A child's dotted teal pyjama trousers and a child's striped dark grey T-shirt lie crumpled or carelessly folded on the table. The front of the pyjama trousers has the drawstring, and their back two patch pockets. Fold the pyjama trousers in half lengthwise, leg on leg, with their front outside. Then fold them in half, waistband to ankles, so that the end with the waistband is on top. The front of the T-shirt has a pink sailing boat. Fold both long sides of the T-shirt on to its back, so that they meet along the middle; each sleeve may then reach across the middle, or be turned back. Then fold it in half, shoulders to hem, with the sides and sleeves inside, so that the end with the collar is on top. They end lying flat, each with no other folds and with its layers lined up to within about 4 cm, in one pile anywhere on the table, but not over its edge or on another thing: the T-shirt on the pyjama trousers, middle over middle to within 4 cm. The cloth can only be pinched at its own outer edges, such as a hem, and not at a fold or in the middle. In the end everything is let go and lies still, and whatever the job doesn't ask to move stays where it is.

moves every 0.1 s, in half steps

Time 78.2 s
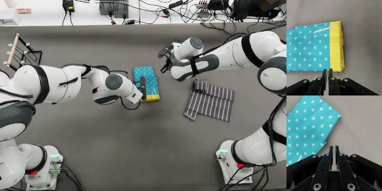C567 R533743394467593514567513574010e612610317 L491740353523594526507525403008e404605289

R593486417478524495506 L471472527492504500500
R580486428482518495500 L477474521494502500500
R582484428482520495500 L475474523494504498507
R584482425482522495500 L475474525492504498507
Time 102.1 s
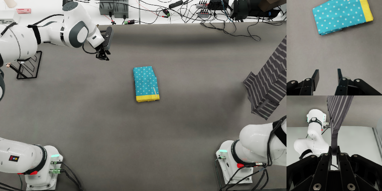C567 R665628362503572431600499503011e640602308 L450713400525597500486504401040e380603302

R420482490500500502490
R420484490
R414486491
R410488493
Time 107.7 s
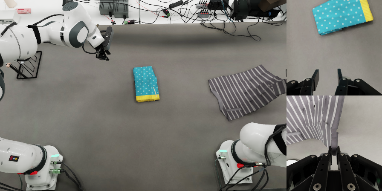C567 R701710355498594465600501498011e642595288 L449713400525597500486504401040e380603302

R574570490502488498490
R562558490502490498490
R564562490502490498490
R566564494502488496490
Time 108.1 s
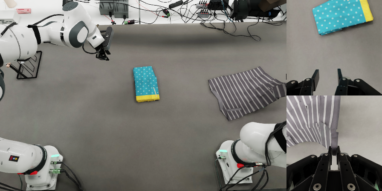C567 R708720354498594467600502498011e647597293 L449713400525597500486504401040e380603302

R574570496502488496490
R562556496500488498490
R564562496498488498490
R566566498498488498490
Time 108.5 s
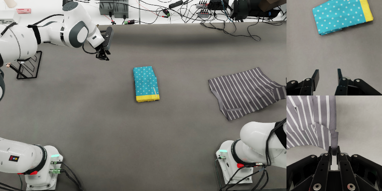C567 R714728354498594467600501498011e651600298 L449713400525597500486504401040e380603302

R572574498500490498490
R560560496500490498490
R560564496500490498490
R560568498500490498490
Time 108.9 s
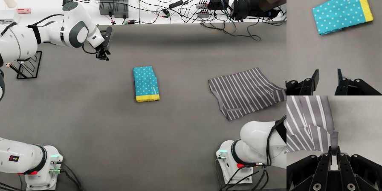C567 R721738354498594467600501498011e656605304 L449713400525597500486504401040e380603302

R558568500500488498490
R556568500500488498490
R550562500500490500490
R546552499500490500490
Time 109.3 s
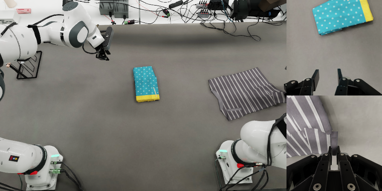C567 R728749354499594467600501499011e662611310 L449713400525597500486504401040e380603302

R540540499500490500490
R530524499502490500490
R526520499502490500490
R522516499502490500490
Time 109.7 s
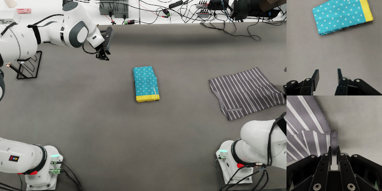C567 R730754355499594466600501499011e664614313 L449713400525597500486504401040e380603302

R522516497502490500490
R522518497504490500490
R522518497504492500490
R520518497502492500490
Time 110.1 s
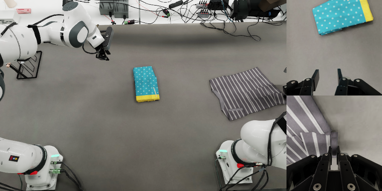C567 R732756355499594466600500499011e665616314 L449713400525597500486504401040e380603302

R518516497502492500490
R516512498502492500490
R516508498502492500490
R514504498502492500490
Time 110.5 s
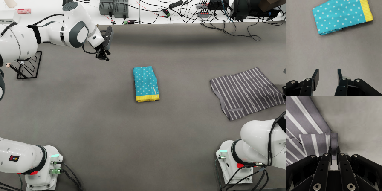C567 R732758355499594466600500499011e666617314 L449713400525597500486504401040e380603302

R514502496504492500490
R512500496504492500490
R512500496504492500490
R508500494502492500490
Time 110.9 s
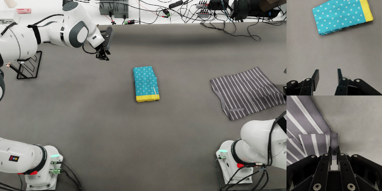C567 R734758355500594467600500501011e666617314 L449713400525597500486504401040e380603302

R504502494
R498502496
R494502498
R494500498
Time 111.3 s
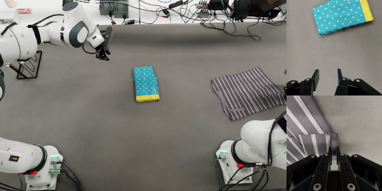C567 R734758354501595467600500503011e667617314 L449713400525597500486504401040e380603302

R494500500
R496498500
R496496500
R498496500
R498496500
R498496500
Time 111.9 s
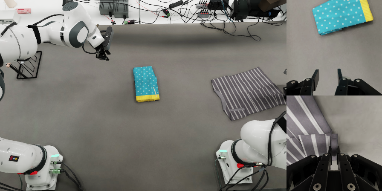C567 R734758354501594467600500504011e666617314 L449713400525597500486504401040e380603302

hold
hold
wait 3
R498496498500502500521
R500496498500502500521
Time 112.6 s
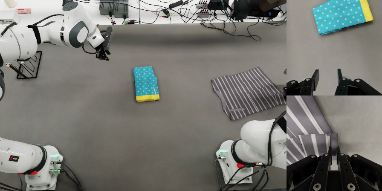C567 R734758354501595467600500503016e666617314 L449713400525597500486504401040e380603302

R500498498500502500521
R500498500500500500511
R498500500
hold
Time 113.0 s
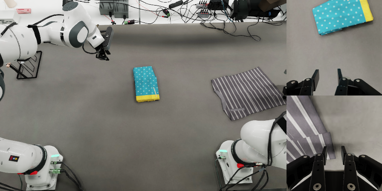C567 R734758354501595467600500503032e666617314 L449713400525597500486504401040e380603302

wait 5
R500492504
R500486506502500500500
R500466512506500500500
R499448518508500500500
R489438520512494504500
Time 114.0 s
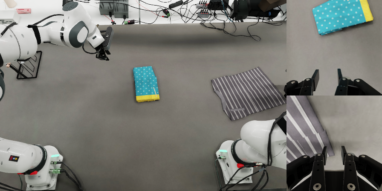C567 R735754356502595470600499503032e665615313 L449713400525597500486504401040e380603302

R477432519512488506500
R460440513512474510500
R448448506510462512500
R436458502510454514500
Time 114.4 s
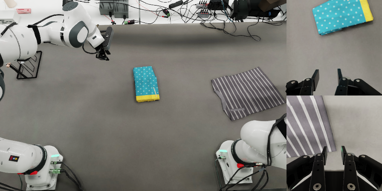C567 R730745360502597475599502516032e661609307 L449713400525597500486504401040e380603302

R432466502510450514500
R432478502510448514500
R432488504512448512500
R432494506512446512500
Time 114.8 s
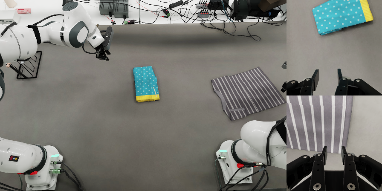C567 R719741361501598479591508541032e656604302 L449713400525597500486504401040e380603302

R432498506512446510500
R432498506512446510500
R432498506512446508500
R432496508512446508500
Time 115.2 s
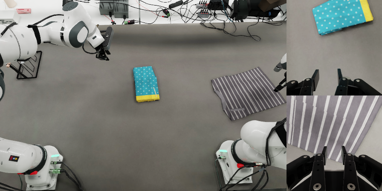C567 R708742362501599484576510565032e652601298 L449713400525597500486504401040e380603302

R432494508514446508500
R432492508514446506500
R434492508512446506500
R434492508512446504500
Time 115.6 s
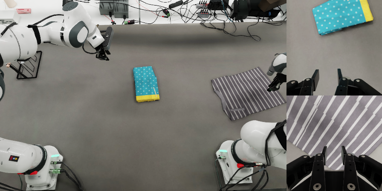C567 R698742363501599489558509581032e648598295 L449713400525597500486504401040e380603302

R434492510512446504500
R434492510512446504500
R432492510512446502500
R432492512512446502500
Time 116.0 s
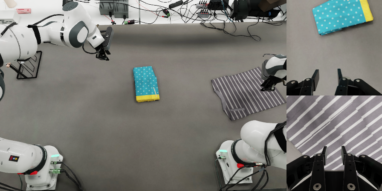C567 R686742364501600494530505595032e644596292 L449713400525597500486504401040e380603302

R430490514512446500500
R430490514512446500500
R429490516512446500500
R429490516512446498500
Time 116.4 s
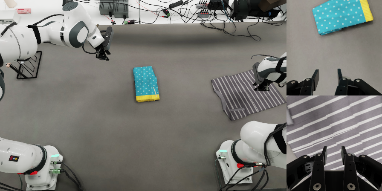C567 R675742365501600499503501600032e640595289 L449713400525597500486504401040e380603302

R429488516512444498500
R429488516512444496500
R429488516512444496500
R429488516512446496500
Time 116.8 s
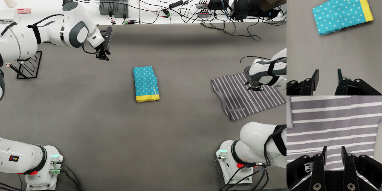C567 R664743367502600504475497597032e636594287 L449713400525597500486504401040e380603302

R429488516512446496500
R429488516510446494500
R429488518510444494500
R429488518512444494500
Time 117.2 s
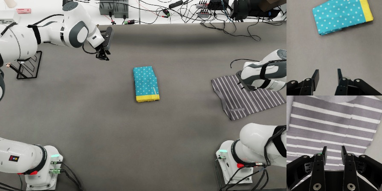C567 R653743368502600508450494586032e633593285 L449713400525597500486504401040e380603302

R429488518512444492500
R429488518512446492500
R427488518512446492500
R427486520512446490500
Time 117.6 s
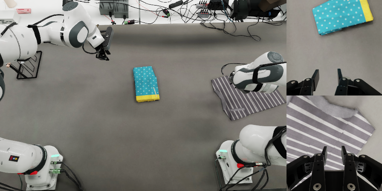C567 R643743369502599513431492572032e630593284 L449713400525597500486504401040e380603302

R427486520510446490500
R429490518510444488500
R433494518510444488500
R439508518510444486500
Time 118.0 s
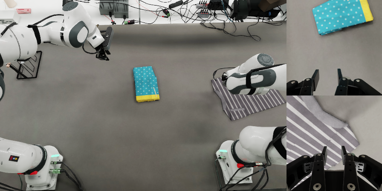C567 R631743371502598518412493547032e628593284 L449713400525597500486504401040e380603302

R447516518510448488500
R459520517508460490500
R465526517506470494500
R471528519506476496500
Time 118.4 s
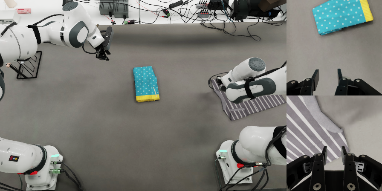C567 R625744371504597523404498526032e629593286 L449713400525597500486504401040e380603302

R475528521504480498500
R479524525504484500500
R485522530504486500500
R489516532502490500500
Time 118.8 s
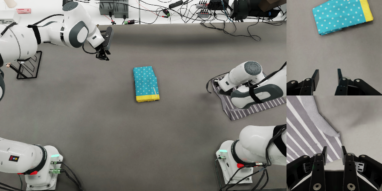C567 R623747370504597525402500517032e631594290 L449713400525597500486504401040e380603302

R485516530502490500500
R481516529502490500500
R481516527504490500500
R487514528502494500500
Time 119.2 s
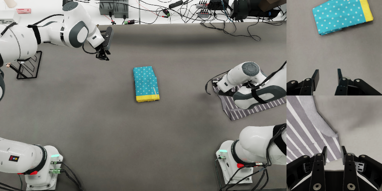C567 R621749371504597525401501512032e632595293 L449713400525597500486504401040e380603302

R491512526
R493508526
R495506524
R497506524
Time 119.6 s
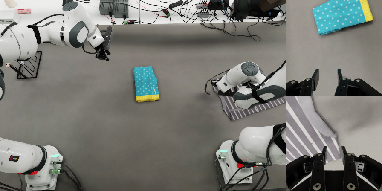C567 R620749371503597526401500512032e633596294 L449713400525597500486504401040e380603302

R497506522
R497506520
R500506514
R500506508
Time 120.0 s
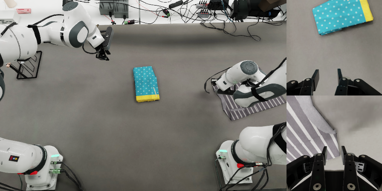C567 R620750374503597526401500511032e633596296 L449713400525597500486504401040e380603302

hold
hold
R500496496
R500496496
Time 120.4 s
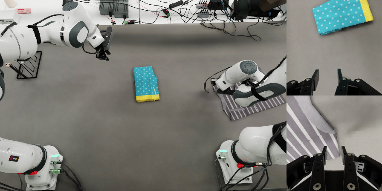C567 R620750374503597526401500511032e634597297 L449713400525597500486504401040e380603302

R500496496
R502496496
R502496498
R502496498
R502496498
R502496498
R502500498502496500500
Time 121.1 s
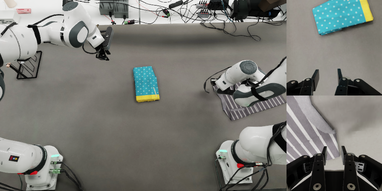C567 R620750374503597526401500511032e634597297 L449713400525597500486504401040e380603302

R502504498502490500500
R500516502502484500500
R498524504502480502500
R494530508500482502500
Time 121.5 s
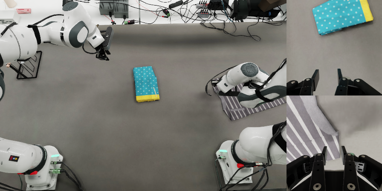C567 R621751373502596528400501503032e634597298 L449713400525597500486504401040e380603302

R492534512500486504500
R490538514498490504500
R490538514498492504500
R490536512498494504500
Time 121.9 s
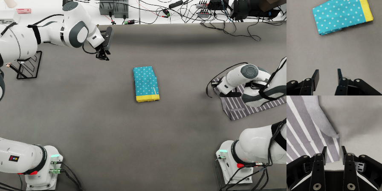C567 R621754373501596528400502498032e635599302 L449713400525597500486504401040e380603302

R490534512498496504500
R492532510
R492526510
R492522510
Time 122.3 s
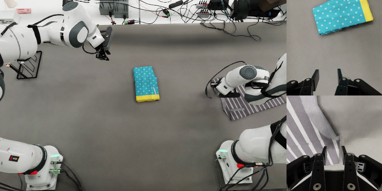C567 R621756374501596528400502497032e636601306 L449713400525597500486504401040e380603302

R492518508498498504468
R492514506498498504468
R492514506498498504468
R492514506498498504485
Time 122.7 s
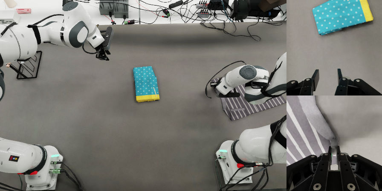C567 R620757374500596528400501497012e636601307 L449713400525597500486504401040e380603302

R494512506498498502489
R496510504498498502489
R498506502498500500489
hold
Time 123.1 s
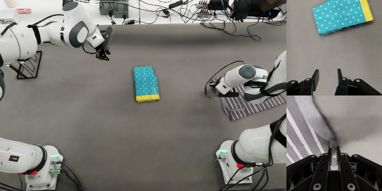C567 R620758375499596527400500497012e636602309 L449713400525597500486504401040e380603302

hold
hold
R502500496
R502500494
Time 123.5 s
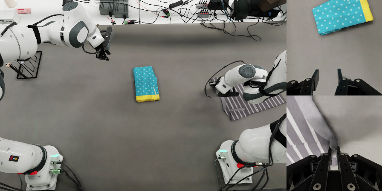C567 R620758375499596527400500497012e636602309 L449713400525597500486504401040e380603302

R502500492
R502500492
R502500492
R502500494
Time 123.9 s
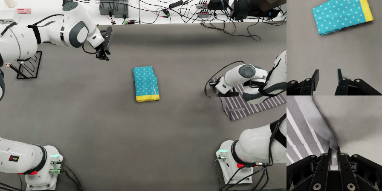C567 R620758375499596527400500496012e636602309 L449713400525597500486504401040e380603302

R502500494
R502500494
R502498494
R502498496
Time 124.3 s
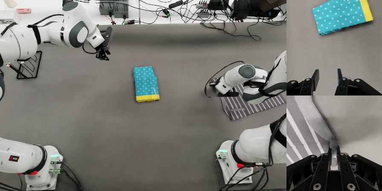C567 R620758375499596527400500497012e636602309 L449713400525597500486504401040e380603302

R502498496
R502498496
hold
hold
hold
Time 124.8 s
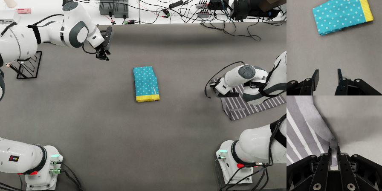C567 R620758374499596526400500497011e636602308 L449713400525597500486504401040e380603302

R500498504
R500498506
R498498506
R498498506
R498498506
